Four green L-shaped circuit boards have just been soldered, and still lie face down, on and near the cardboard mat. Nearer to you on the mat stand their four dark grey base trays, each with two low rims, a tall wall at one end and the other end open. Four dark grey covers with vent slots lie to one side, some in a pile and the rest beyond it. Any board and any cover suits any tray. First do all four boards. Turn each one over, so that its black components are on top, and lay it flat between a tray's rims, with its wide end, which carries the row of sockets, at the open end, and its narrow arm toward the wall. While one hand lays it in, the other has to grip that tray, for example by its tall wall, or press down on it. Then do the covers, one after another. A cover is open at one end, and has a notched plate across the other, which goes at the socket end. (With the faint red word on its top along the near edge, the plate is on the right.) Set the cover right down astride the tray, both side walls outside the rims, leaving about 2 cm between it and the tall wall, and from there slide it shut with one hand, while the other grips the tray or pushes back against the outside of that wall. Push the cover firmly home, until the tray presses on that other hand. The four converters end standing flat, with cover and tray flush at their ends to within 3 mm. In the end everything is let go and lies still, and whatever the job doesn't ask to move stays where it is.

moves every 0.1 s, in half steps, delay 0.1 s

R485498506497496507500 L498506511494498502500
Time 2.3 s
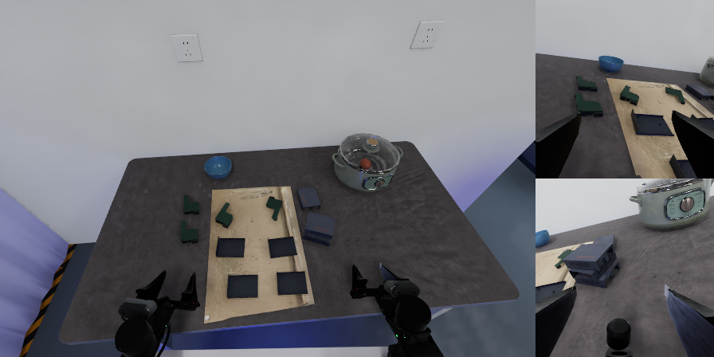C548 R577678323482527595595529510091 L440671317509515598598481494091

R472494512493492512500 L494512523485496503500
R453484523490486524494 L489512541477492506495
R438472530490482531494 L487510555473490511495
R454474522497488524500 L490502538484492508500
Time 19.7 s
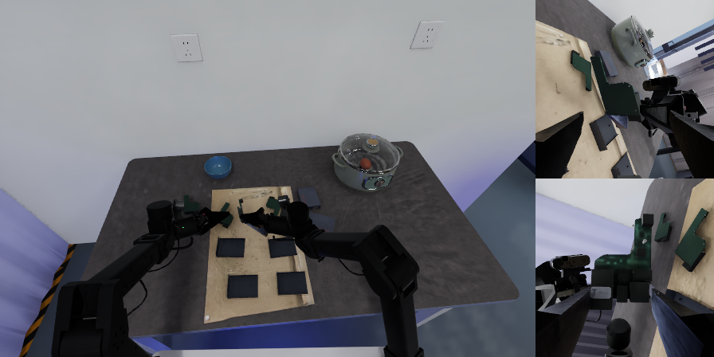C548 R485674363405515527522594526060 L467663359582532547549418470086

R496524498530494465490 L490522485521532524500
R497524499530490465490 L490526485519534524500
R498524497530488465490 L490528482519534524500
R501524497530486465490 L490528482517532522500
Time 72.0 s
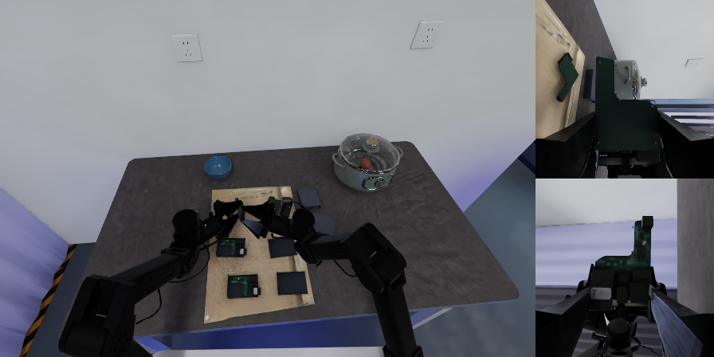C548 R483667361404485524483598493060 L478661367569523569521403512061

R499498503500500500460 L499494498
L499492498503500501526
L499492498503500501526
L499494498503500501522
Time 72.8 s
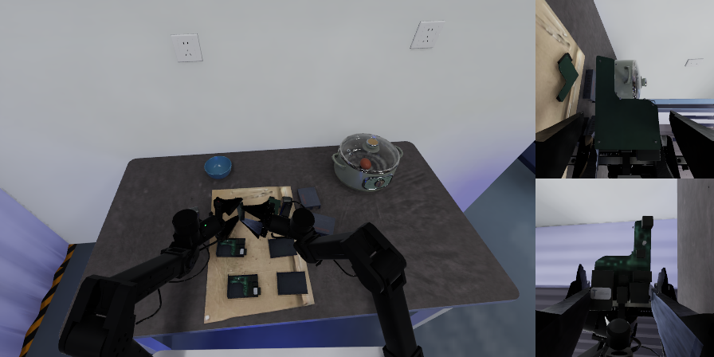C548 R483666362404485524483598493060 L478661367569523569521403512086

R504502499 L487492485
R509502496 L476490473
R517506493503502498490 L470488467
R523506491507502493490 L470490467
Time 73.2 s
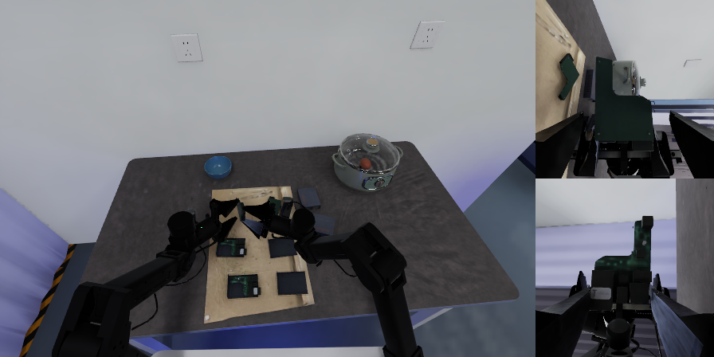C548 R484667361404486525483598492060 L475660364568523569521403512086

R527508489518506483490 L483494478
R527516486525508476490 L495496489
R527522486527510469490 L501498494
R527526486529510468490 L499496496
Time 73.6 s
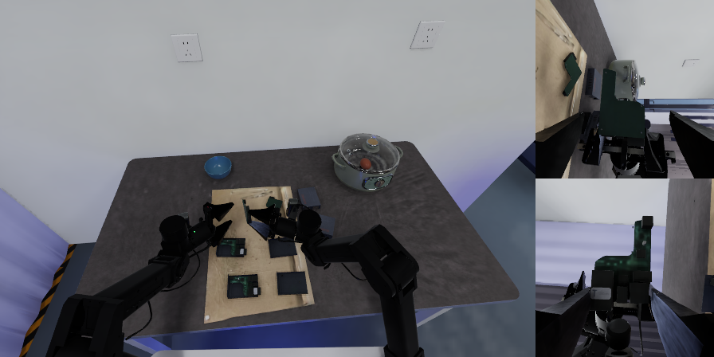C548 R490669359404494527494600503060 L472659361569523569520403512086

R531526489530508465490 L505500489507506507500
R531528489531506464490 L510504486512512511500
R531528486531504464490 L517512476517520518500
R530528484528502464490 L522518473521526524500
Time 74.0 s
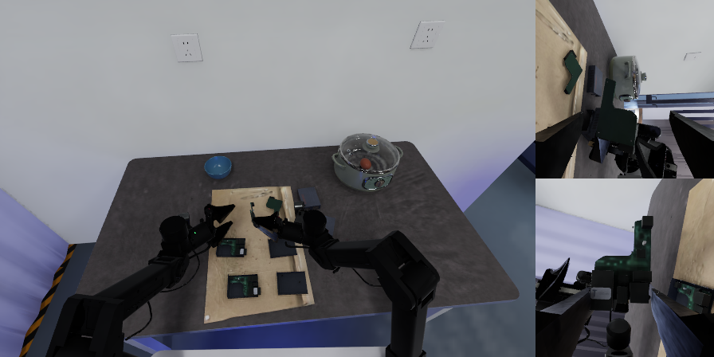C548 R496672357406510531518596523060 L474661359572524566526404506086

R532528483528498464490 L523522470524530527500
R534528482528496464490 L525524469524530527500
R534528482527494462490 L526522468526530528500
R533528480527494462490 L526520468526532528500
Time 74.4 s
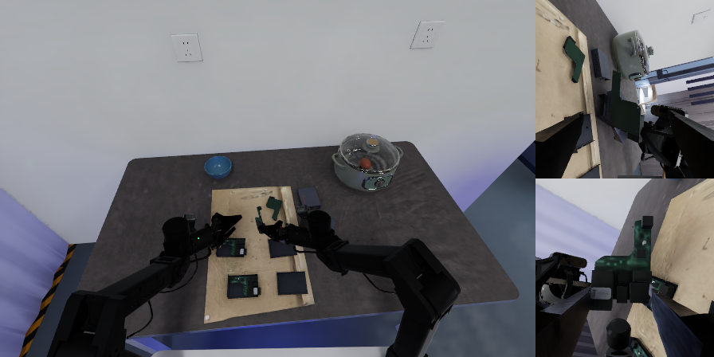C548 R502675354409526533538584539060 L478666353578528555541409488086

R534528479527490462490 L525520469526532528500
R536530478526488463490 L525522469525532526500
R537528477524486464490 L526524468525532526500
R536528475524484464490 L526524468525532526500
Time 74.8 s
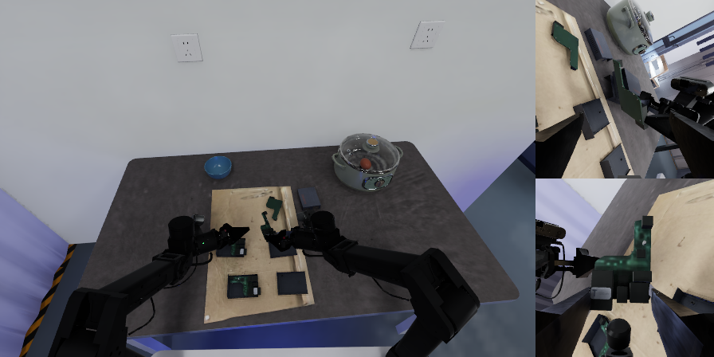C548 R508677351414539532551568553060 L483669348583534545550418470086

R536526475524482464490 L523524467525532526500
R537526472522480465490 L523526467525532526500
R539526471520478465490 L523526467525532526500
R539526471520476465490 L523524467525532526500
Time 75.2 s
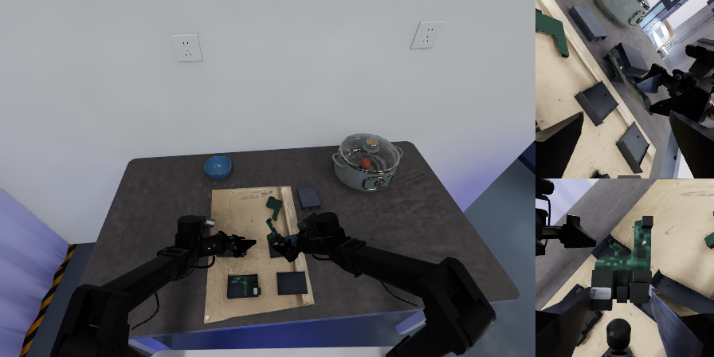C548 R514680346420553529556548567060 L487674343584542534554433450086

R539526471519474468490 L522524468524530527500
R537520472519472470490 L520526469524530527500
R536518471519470470490 L520528469524530527500
R535518469517468472490 L520528469524530527500
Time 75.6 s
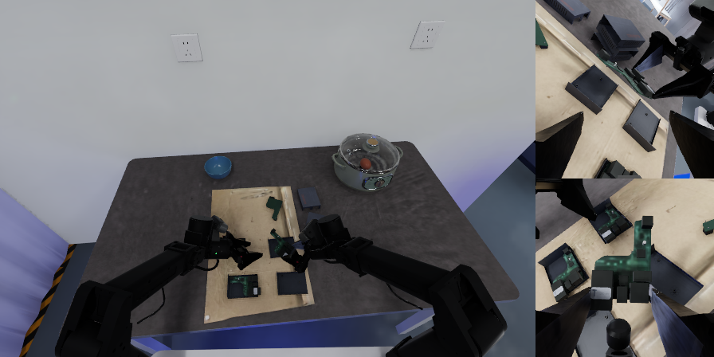C548 R520684342428566523552529581060 L492679337582551524552449431086

R536518468515466473490 L520526469525530526500
R538518467514464474490 L519526470524530525500
R538516467512462475490 L519526470522530526500
R537516465510462476490 L520526472524530527500
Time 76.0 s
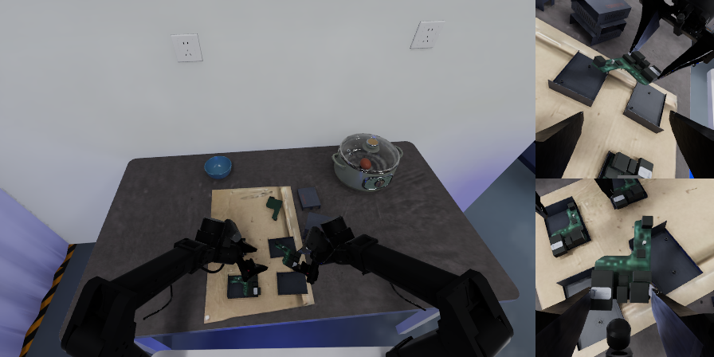C548 R525687336437576515536513592060 L496684331577561517544468416086

R536514464509462477490 L520526472524530527500
R537514462508460480490 L517528472522530526500
R524506474504474488490 L509518482514520517500
R520506476502476492490 L508514483513518515500
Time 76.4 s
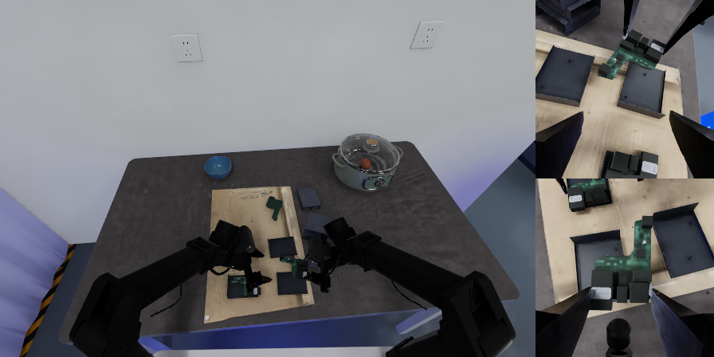C548 R531690330446584505514503599060 L500690326568572512531487406086

R520504476502476492490 L512514482516520516500
R521506474502476492490 L513516479513520515500
R514504481501482494490 L509514484512516514500
R508500487499490498490 L507510485511514512500
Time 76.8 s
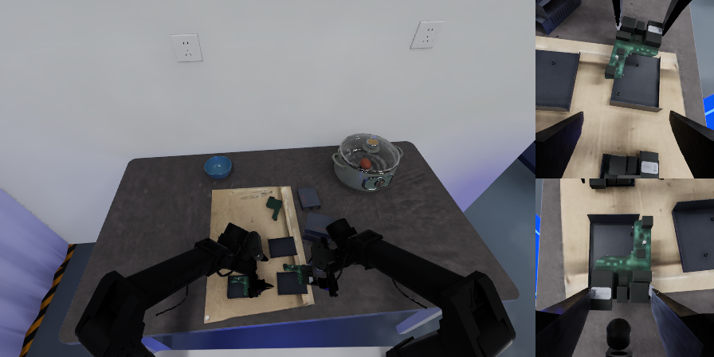C548 R533691327450587500501501600060 L502692323563576511522496403086

R505498489499494498490 L508508487510514510500
R505498489497494499490 L507508488510512510500
R503498491497494499490 L505508489507510510500
R502498492 L505508489506510508500
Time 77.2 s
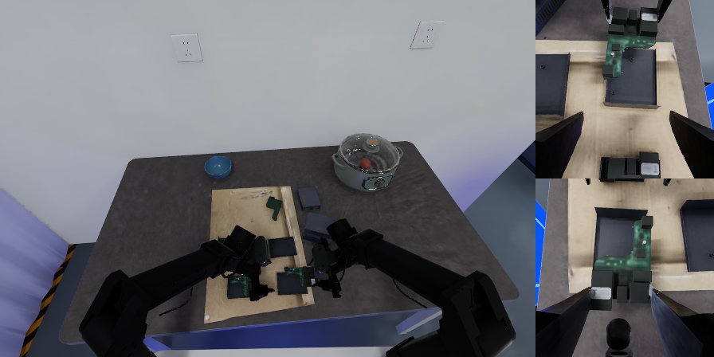C548 R534691327451587498496500600060 L503694321559580511515503401086

R500498493 L505508489506510508500
R500498493 L503504491503508505500
R500496493 L501500494
R500496493
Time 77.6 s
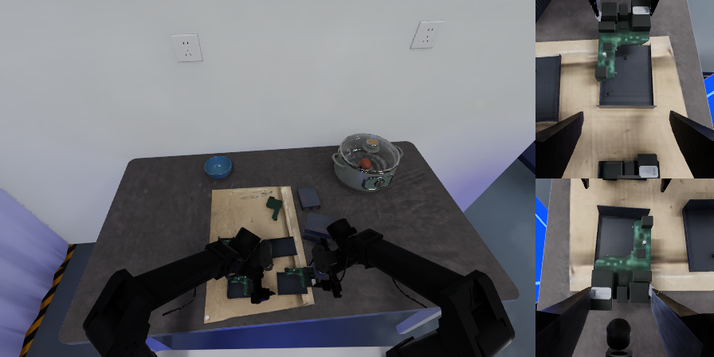C548 R534691326452587498495500600060 L504695320556582511510506401086

R500496493
R498498494
R498498494
R499498496
R498498494
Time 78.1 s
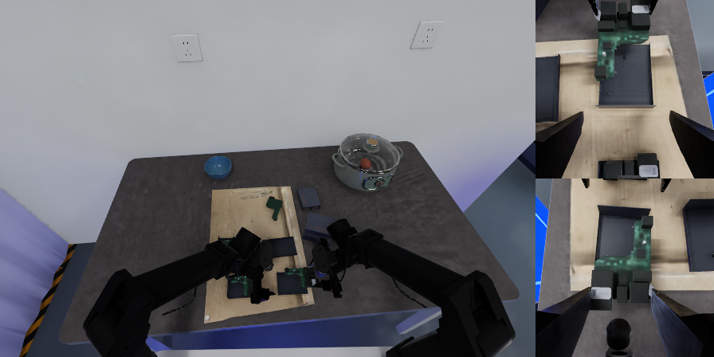C548 R535691326452587497495500600060 L504695320556582510509506401086

R498498494
R498498494
R498498494
R498498494
R498498494
R498498497
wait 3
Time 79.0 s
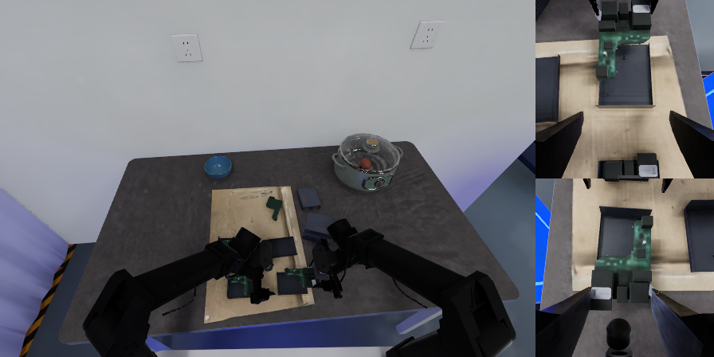C548 R535691326451587497495501600060 L504696320556582510509506401086

R496502498 L504508499
R496504498 L510516500
R493508500501502497490 L517528503
R490512500 L519536504
R496512501 L513526505
R499512503 L509516506501496502500
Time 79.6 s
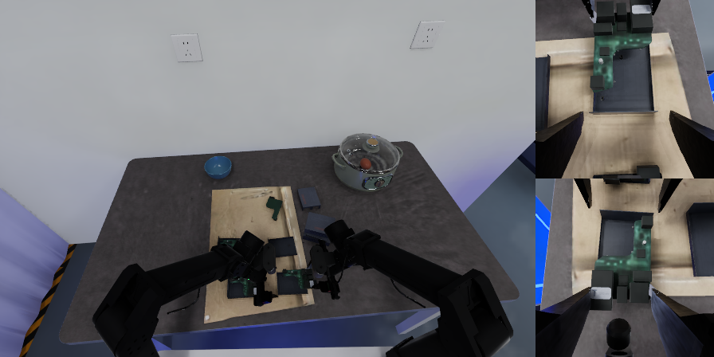C548 R533692325451587496495502600060 L507701319556582509508506400086

R497514502 L509514506
R494516502 L506512505502498503478
R494516502502504496490 L502506506501498502478
R494516502502504496490 L499502506501498502488
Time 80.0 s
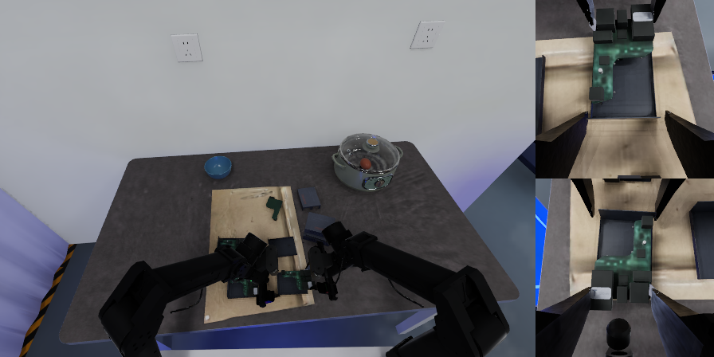C548 R532694325452587496496502600060 L508702319556582510508506401073

R495516503 L499502506
R495516503 L501502504501498502495
R495516503 L501500504501498502495
R495516503 L499502506501498502505
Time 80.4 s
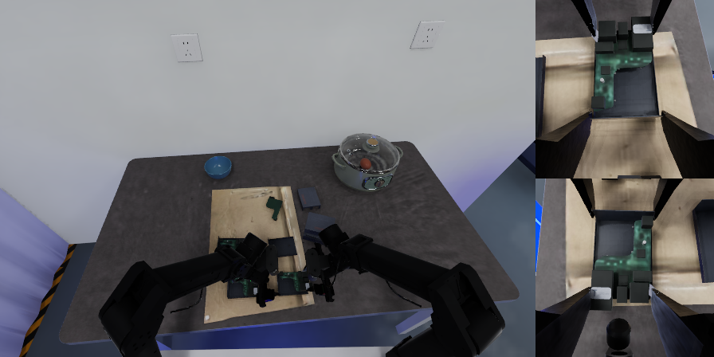C548 R530696325452588497497502600060 L508702319556582510508506401069

R498516504 L499502506
R499514503 L501502504
R499510503 L501502504
R499506503 L499502506
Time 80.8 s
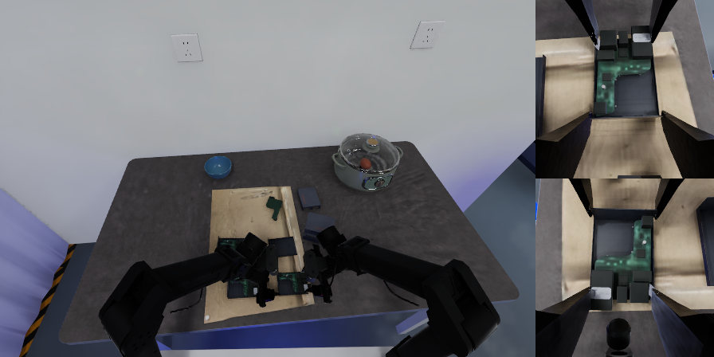C548 R529699325452588497497502600060 L508702319556582510508506401069

R502504503 L499502506
R504504502 L501502504
R504504502 L501502504
R504504502 L501502504
R502504503 L499502506
R502504503 L499502506
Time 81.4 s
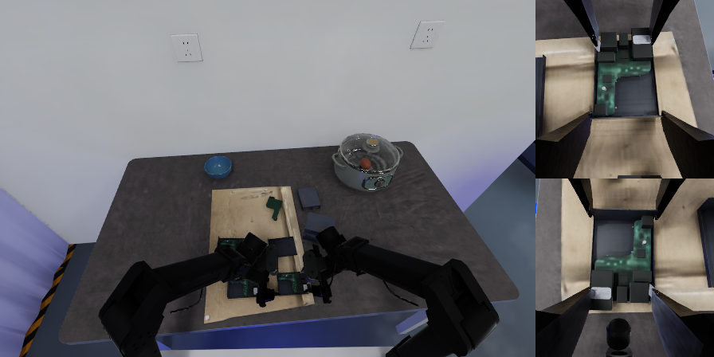C548 R529699325452588497497502600060 L508702319556582510508506401069

R503502501 L501502504
R503502501 L501502504
L501502504
L499500506
L499502506
L501502504
L501502504
L499502503
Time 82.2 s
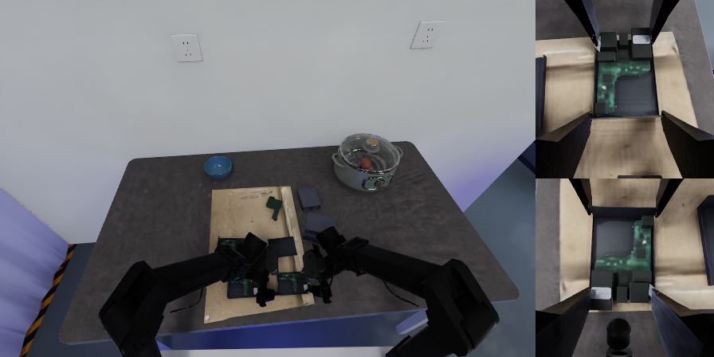C548 R529699325453588498497501600060 L508702320556582510508506401069

L499502503
L499502503
L499502503
L499502503
L499502503
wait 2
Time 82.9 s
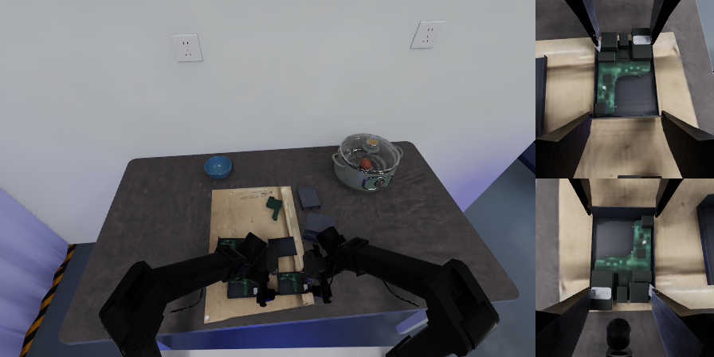C548 R529699325453588498497501600060 L508702320556582510509507401069

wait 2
R500500500500500500514
R500500500500500500514
R500500500500500500511
hold
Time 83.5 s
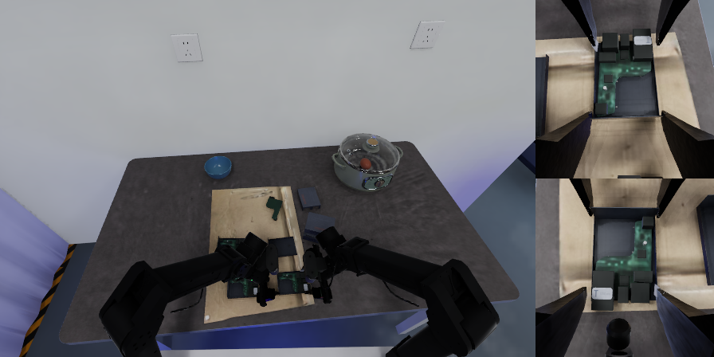C548 R529699325453588498497501600071 L508702320555583511509507401069

hold
hold
hold
R503486501 L500500500500500500519
R508472502 L498500501500500500519
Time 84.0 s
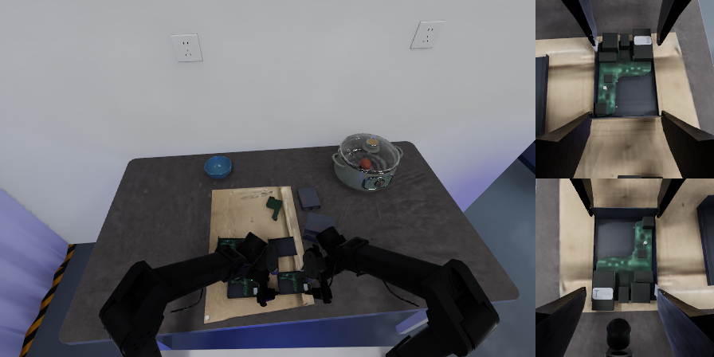C548 R529699325453588498497501600072 L508702320555583511510507401075

R509452503503498501500 L494484499499500498512
R509442503505496504500 L492470496
R499450506515492511510 L486450505499498498500
R487462506522490519510 L483440514499494496500
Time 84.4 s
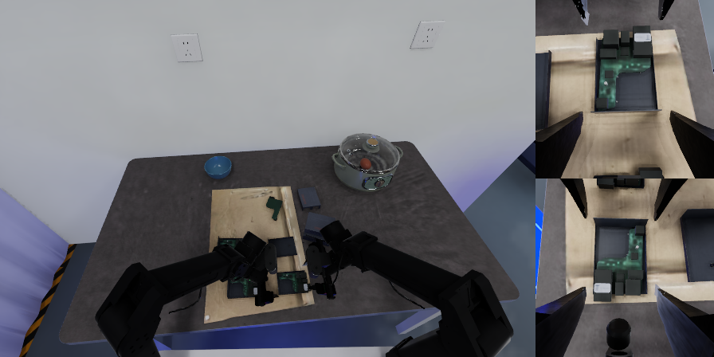C548 R531689326451587502496495600076 L506699320554583511511507401087

R480470509529488524510 L485456539498482497500
R476470514532486526505 L493476561495472496500
R475470517531486525500 L498490572495464496500
R475468517530488526500 L500496575495462496500
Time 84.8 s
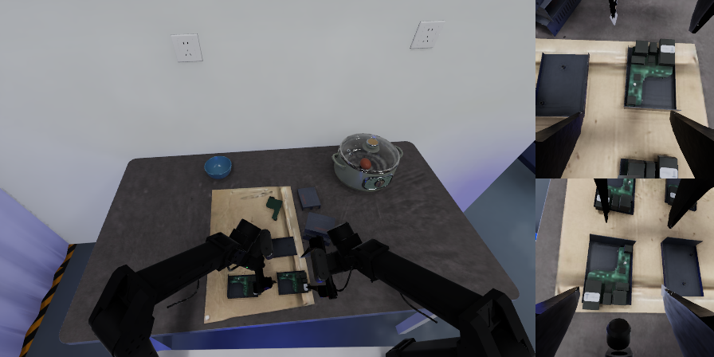C548 R528684328438577514491475597085 L504693331552583519525506403087

R481476511522490519500 L502494557497472495500
R481476511522490519500 L503494558498472494500
R481476511525490519500 L503494568498466494500
R484478508521490517500 L503494558499472496500
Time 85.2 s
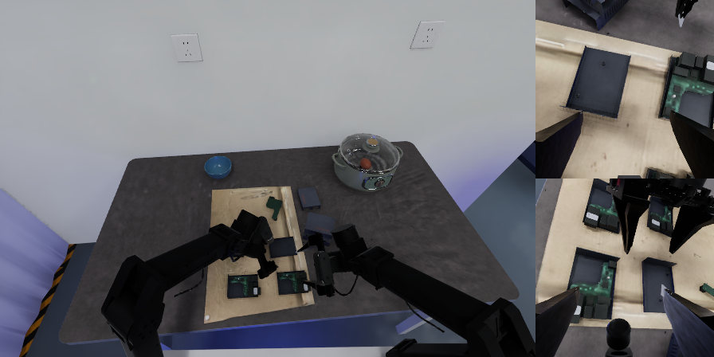C548 R526680329430568521490462592085 L504694341549583526541505409087

R483474511522490519500 L503492561497470495500
R481474511525490519500 L504492570497466495500
R484476508521490517500 L500496556497472495500
R482474510522490519500 L500498556498472497500
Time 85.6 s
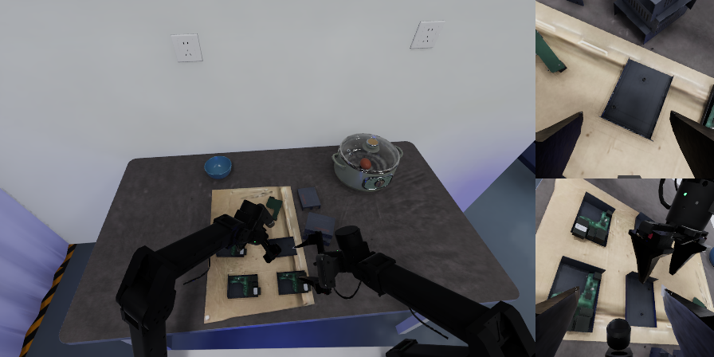C548 R523677330422557526490449585085 L504693353543583534558503419087

R481474511526490521500 L501496569497468495500
R485478510521492517500 L500496556498472497500
R485474510523490516500 L497498556497470495500
R482472510525490519500 L499498566497466495500
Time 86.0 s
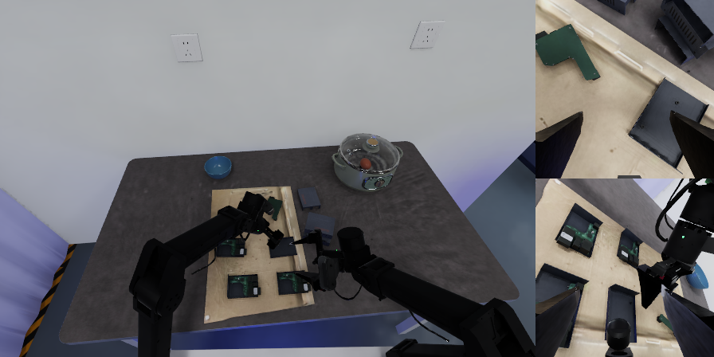C548 R521673331415543529493435576085 L504693366536583541573502432087

R486478507521492517500 L501498555498472497500
R485474510524492517500 L497498556496470498500
R483472511525490519500 L499498566495466496500
R487476506521492517500 L498500554497472495500
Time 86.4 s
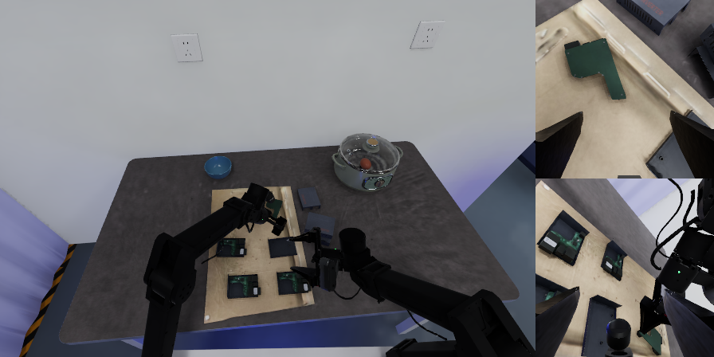C548 R519670332410531529496426567085 L505693377529584546584501445087

R487476506521492517500 L494502548498474497500
R488478508520492515500 L498500550498474497500
R488478508520492515500 L499500549498476497500
R493484505512496511500 L498502528496484498500
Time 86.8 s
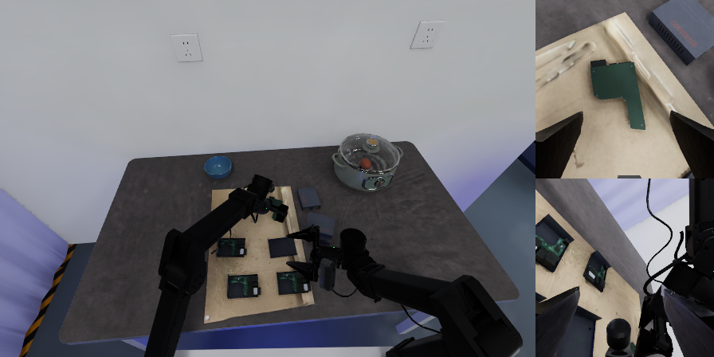C548 R517667334406518528501417556085 L505693387523584550591500459087

R492482506516494513500 L497502521496486498500
R488480508518492516500 L499500520498488497500
R487480506518494516500 L498500518499490498500
R490476507517494515500 L498502511499494498500
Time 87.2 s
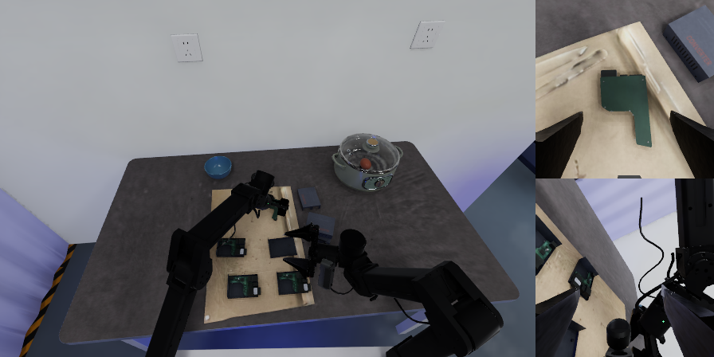C548 R515665335403506525507411546085 L505693392519584550595499468087

R490478507516494513500 L499500506
R492482506515494511500
R492484506515496511500
R492484506512496511500
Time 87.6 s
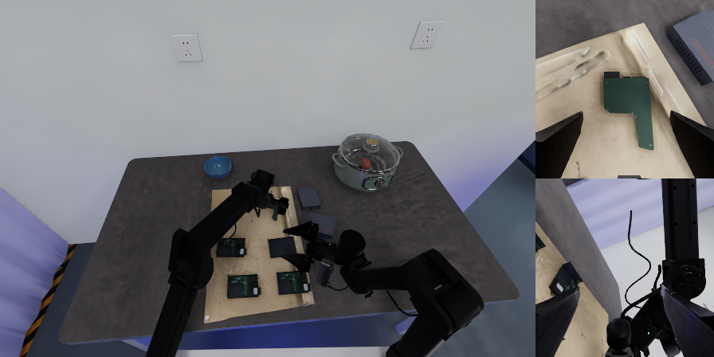C548 R514662335402496522512408537085 L504693392518585550595499468087

R493486505511496509500
R497490502506498505500
R498496501
hold
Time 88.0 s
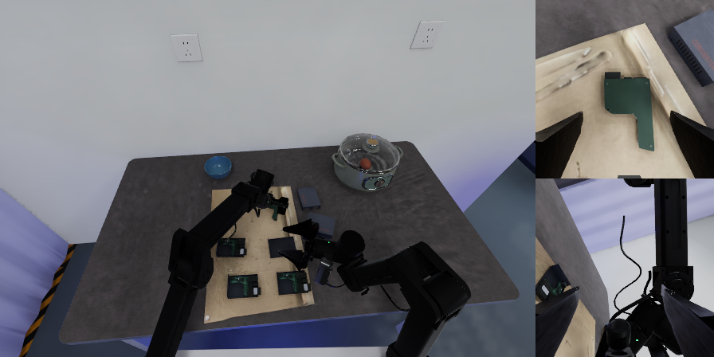C548 R513661336402491520515406532085 L504694393518584550595498469087

hold
hold
L505508504
L508516509
L509526513
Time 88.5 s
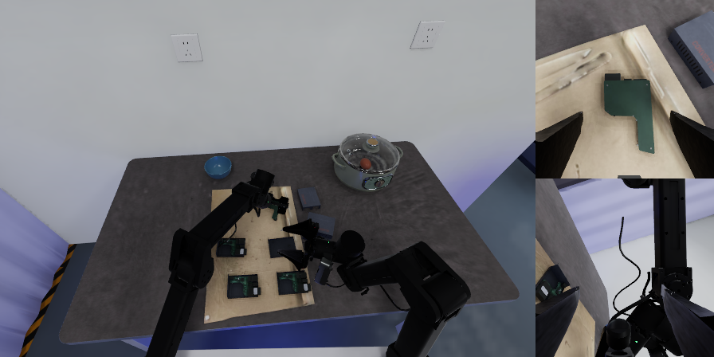C548 R513660336402491520515406532085 L505694393518584551595498469087

L512528514
L511524512
L506514505
L506510505499500498500
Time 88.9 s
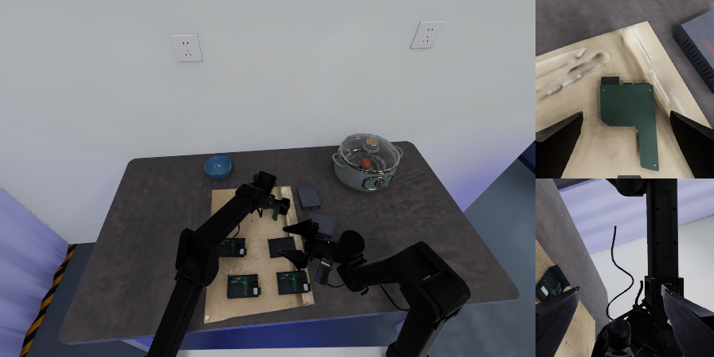C548 R513661336402491520515406532085 L506700396518585550595498469087

L506510508
L506516505
L504516502
L504512502
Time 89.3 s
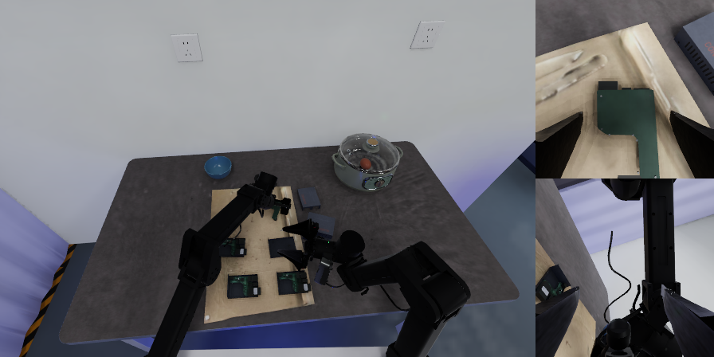C548 R513661336402491520515407532085 L507701397519584551595497469087

L504510502
L504512502
L502510499496500501460
L501506497496500501460
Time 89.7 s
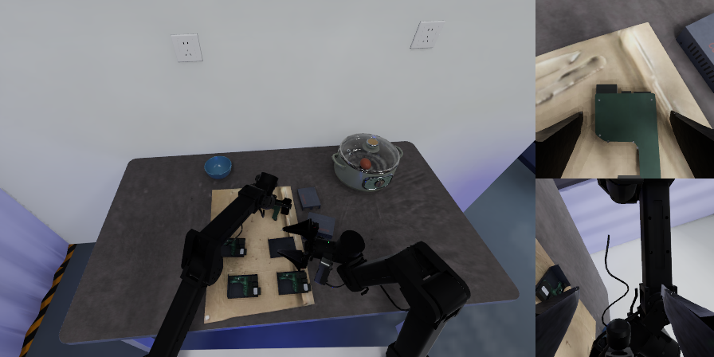C548 R513661336402491520515407532085 L508703399519584551595497469074

L499502496498500501460
L499502496498500501460
L499502496498500501460
L499502496498500501460
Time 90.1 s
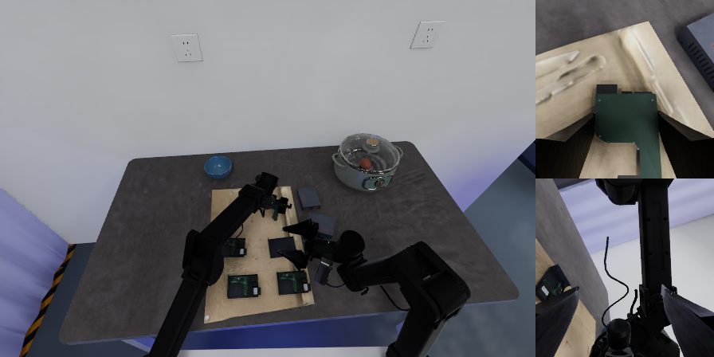C548 R513661336402491520515407532085 L508703399519584550595497470061

L498502497
L498502497
L499502496
L499502496
L498502497
L498502497
L499504496
L499502496
L498502497
L498502497
L499502496
L499502496
L498502497
L498502497
L498502497
L498502497
L498502497
L499502496
L499502496
L498502497
L498502497
L499502496
L498502497
L498502497
L499502496
L498482494
L496460491
L493442478494500492490
L496428469490498482490
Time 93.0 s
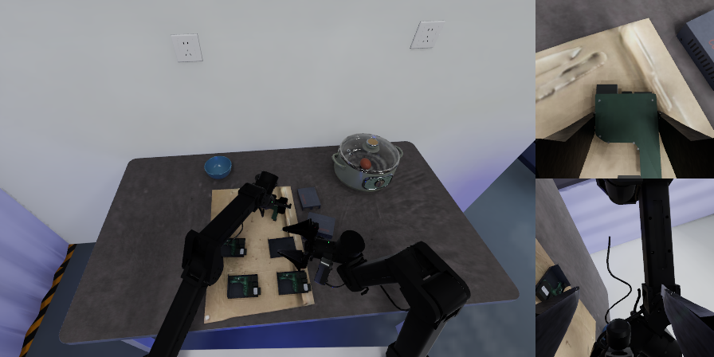C548 R513661336402491520515407532085 L507701397518586548595497470061

L497436456484498472490
L494454446479496469490
L494464441478496464490
L498458443478496461490
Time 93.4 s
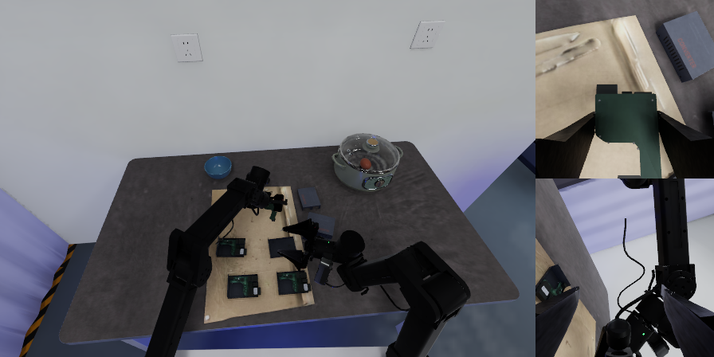C548 R513661336402491520515407532085 L505691388531587538594479474061

L500452447480496460490
L500452447480496460490
L499454445478496461490
L499454445478496461490
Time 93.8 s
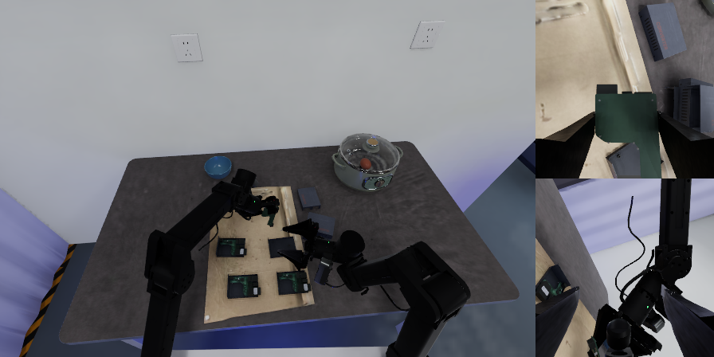C548 R513661336402491520515407532085 L503685377549583526587454483061

L498452443480496460490
L499450442480496460490
L499450445480498460490
L499450445481498462490
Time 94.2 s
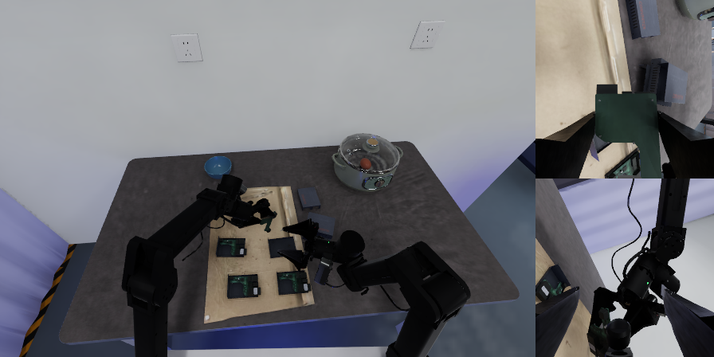C548 R513661336402491520515407532085 L501677365569571515572431497061

L498452443480498463490
L498450443478496461490
L496450445480496460490
L496450445480496460490
